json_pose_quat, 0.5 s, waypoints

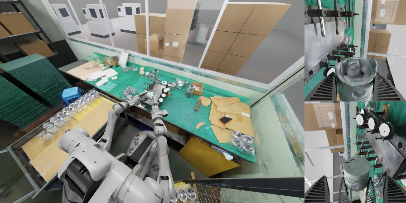R 582 69 473, 78 61 -17, -20 -2 -98, 119. L 634 171 457, 92 -34 -18, 20 3 98, 82. Camera 65 -213 1157, 56 32 -76, 49 -87 0
{"right": {"position": [0.582, 0.069, 0.473], "rotation": [0.592, -0.669, 0.373, -0.250], "gripper": 0.119}, "left": {"position": [0.634, 0.171, 0.457], "rotation": [0.541, 0.609, 0.470, 0.340], "gripper": 0.082}}

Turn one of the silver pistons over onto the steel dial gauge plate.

{"right": {"position": [0.646, 0.134, 0.458], "rotation": [0.591, -0.670, 0.372, -0.252]}, "left": {"gripper": 0.041}}
